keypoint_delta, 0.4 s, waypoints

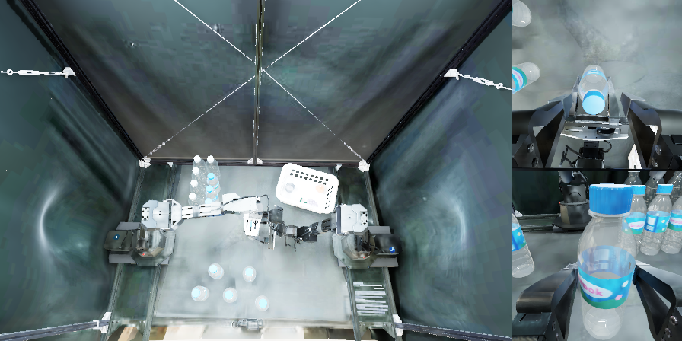R 4 1141 278, -99 3 11, 11 -1 99, 51. L -1 1048 285, -2 100 0, 6 0 100, 57. Camera 1252, 2 90 45, 100 -2 0

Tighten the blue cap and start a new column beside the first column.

R495496504502496525497497480 L506506498502500505504500496
